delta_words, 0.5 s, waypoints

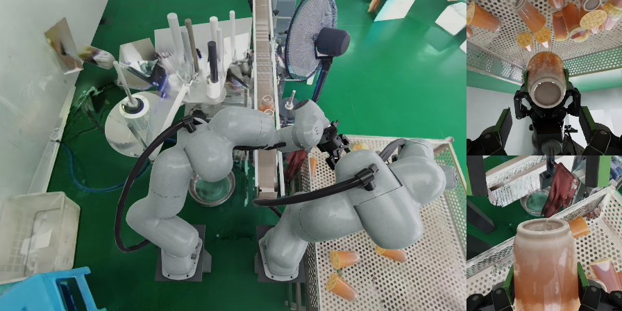R 519 1020 416, -56 76 33, 53 2 85, 72. L 464 945 444, 66 64 -39, 51 -1 86, 87. Camera 1178, -1 89 45, 100 1 0

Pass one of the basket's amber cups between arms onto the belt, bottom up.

R left 2 up 10 tipaway 1 ccw 1 tipright 1 close 32 L right 2 down 1 away 1 tipaway 0
